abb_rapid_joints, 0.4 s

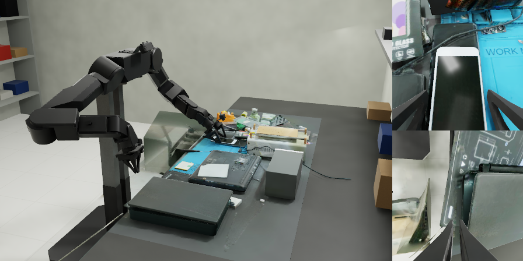R joints 28 64 -11 -125 -20 61 52, 213 -362 117, 28 2 -96, 96 6 29, 8. L joints -3 -48 -32 106 46 29 -30, 373 319 26, 71 -4 -71, -7 -100 -1, 79. Camera 939 -1669 826, -32 88 -34, 94 34 0
T_ROB_R: MoveAbsJ [28.0,63.8,-11.1,-124.8,-19.7,61.2,52.5], vmax, fine, tool0;
T_ROB_R: g_MoveTo 8.5;
T_ROB_L: MoveAbsJ [-2.9,-48.1,-31.8,106.0,45.8,29.5,-29.6], vmax, fine, tool0;
T_ROB_L: g_MoveTo 78.6;

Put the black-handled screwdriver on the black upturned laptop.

T_ROB_R: g_MoveTo 8.6;
T_ROB_L: MoveAbsJ [-4.1,-49.4,-31.3,108.1,46.4,30.7,-30.8], vmax, fine, tool0;
T_ROB_L: g_MoveTo 82.1;
